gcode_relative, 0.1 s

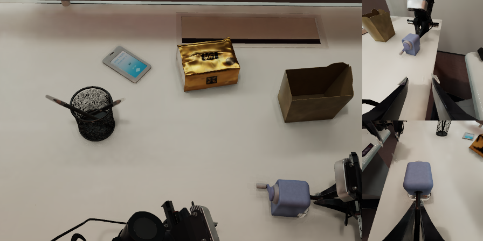R 334 -291 49, 1 82 -57, 100 -2 -2, 6. L 230 -76 74, 31 -85 -42, -94 -35 1, 51. Camera 27 4 866, 50 0 -87, 5 -100 3

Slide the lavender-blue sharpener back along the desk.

T1 G91 G1 X0.0 Y0.0 Z0.0 A0.0 B0.0 C0.0 S0.0
T2 G91 G1 X12.2 Y-9.9 Z-1.0 A0.4 B0.2 C-2.1 S64.2
